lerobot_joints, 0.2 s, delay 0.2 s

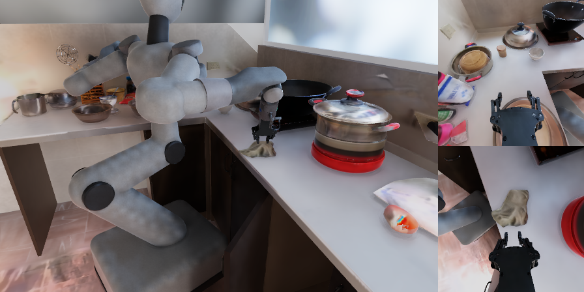R joints -77 44 71 -128 21 25 70, 207 -381 92, 32 36 -87, 80 -60 5, 29. L joints 60 34 -79 -125 -39 41 -61, 254 445 191, 76 -26 -60, -34 -94 -2, 70. Camera -516 -1011 501, 57 71 -42, 78 -63 0
{"right_j1.pos": -77.0, "right_j2.pos": 43.8, "right_j3.pos": 71.2, "right_j4.pos": -128.0, "right_j5.pos": 21.2, "right_j6.pos": 25.2, "right_j7.pos": 70.0, "right_grip.pos": 42, "left_j1.pos": 60.3, "left_j2.pos": 34.3, "left_j3.pos": -79.2, "left_j4.pos": -125.0, "left_j5.pos": -39.4, "left_j6.pos": 41.4, "left_j7.pos": -60.6, "left_grip.pos": 100}

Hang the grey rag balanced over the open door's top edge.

{"right_j1.pos": -76.2, "right_j2.pos": 48.6, "right_j3.pos": 69.8, "right_j4.pos": -127.6, "right_j5.pos": 21.1, "right_j6.pos": 25.7, "right_j7.pos": 69.3, "right_grip.pos": 42, "left_j1.pos": 60.3, "left_j2.pos": 34.3, "left_j3.pos": -79.2, "left_j4.pos": -125.0, "left_j5.pos": -39.4, "left_j6.pos": 41.4, "left_j7.pos": -60.6, "left_grip.pos": 100}
